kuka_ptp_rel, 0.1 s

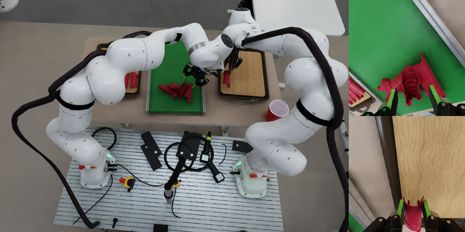R joints -44 22 61 -112 -14 107 29, 497 -288 64, -34 1 -94, -6 -100 1, 35. L joints -34 31 -30 -84 25 92 -33, 378 -68 118, 0 38 -92, -54 -78 -32, 57. Camera -274 3 1085, 42 0 -91, 4 -100 1

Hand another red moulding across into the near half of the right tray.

R: PTP_REL {A1 0.39, A2 0.80, A3 -0.44, A4 -0.11, A5 -0.62, A6 0.59, A7 0.32}
R: GRIP(0.0)
L: PTP_REL {A1 0.23, A2 -0.02, A3 0.16, A4 -1.07, A5 0.22, A6 0.97, A7 -0.10}
